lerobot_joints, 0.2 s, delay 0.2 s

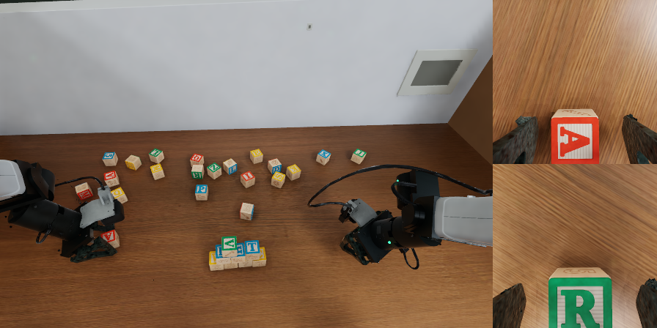R joints -15 88 34 -15 -20 -43, 288 -265 28, 41 25 -88, 52 -85 1, 65. L joints 22 110 63 -45 29 93, 320 295 22, 15 -45 -88, -94 -35 2, 66. Camera -6 4 569, 71 -5 -70, -6 -100 1
{"right_j1.pos": -15.2, "right_j2.pos": 87.7, "right_j3.pos": 33.5, "right_j4.pos": -15.4, "right_j5.pos": -20.3, "right_j6.pos": -43.5, "right_grip.pos": 64, "left_j1.pos": 22.5, "left_j2.pos": 110.5, "left_j3.pos": 63.2, "left_j4.pos": -44.8, "left_j5.pos": 28.8, "left_j6.pos": 92.7, "left_grip.pos": 65}

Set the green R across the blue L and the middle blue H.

{"right_j1.pos": -15.1, "right_j2.pos": 88.1, "right_j3.pos": 33.6, "right_j4.pos": -15.7, "right_j5.pos": -20.9, "right_j6.pos": -44.1, "right_grip.pos": 65, "left_j1.pos": 22.5, "left_j2.pos": 110.5, "left_j3.pos": 63.2, "left_j4.pos": -44.8, "left_j5.pos": 28.8, "left_j6.pos": 92.7, "left_grip.pos": 66}
